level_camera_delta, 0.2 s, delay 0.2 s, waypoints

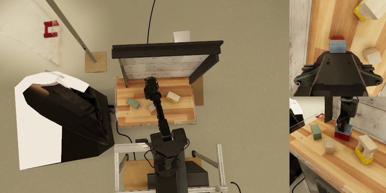R 27 853 166, 1 100 0, 28 0 -96, 29. Camera 910, 0 99 16, 100 0 0

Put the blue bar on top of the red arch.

R500502500499500500513
